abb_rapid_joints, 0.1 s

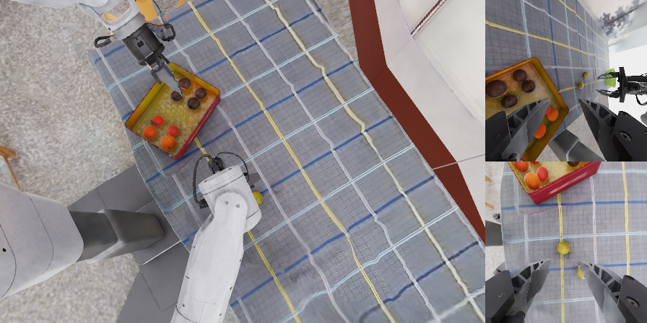R joints -62 -57 48 -104 -38 48 88, 373 -97 117, 5 21 -98, 100 -9 3, 53. L joints 44 -18 -21 -97 -116 50 -3, 387 186 168, 15 -69 -71, -12 -72 68, 51. Camera 360 -189 878, 10 17 -98, 86 -51 0
T_ROB_R: MoveAbsJ [-62.0,-56.6,47.9,-104.0,-38.3,47.9,88.4], vmax, fine, tool0;
T_ROB_R: g_MoveTo 53.3;
T_ROB_L: MoveAbsJ [43.6,-17.7,-21.1,-96.5,-116.1,50.0,-3.2], vmax, fine, tool0;
T_ROB_L: g_MoveTo 50.9;

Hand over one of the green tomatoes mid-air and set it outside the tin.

T_ROB_R: MoveAbsJ [-56.8,-55.9,40.1,-101.3,-32.9,48.5,84.7], vmax, fine, tool0;
T_ROB_R: g_MoveTo 52.2;
T_ROB_L: MoveAbsJ [43.3,-18.1,-21.6,-95.6,-114.6,51.1,-6.1], vmax, fine, tool0;
T_ROB_L: g_MoveTo 51.8;
